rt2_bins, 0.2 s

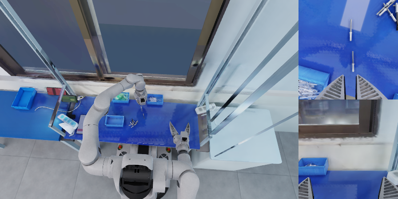R 349 -255 196, 92 1 -39, 0 -100 -2, 119. L 564 34 66, 0 -1 -100, -28 96 -1, 18. Camera -99 -42 1415, 46 1 -89, 5 -100 1

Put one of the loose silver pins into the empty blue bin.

0 128 128 128 128 128 128 2 122 127 109 129 129 129 211
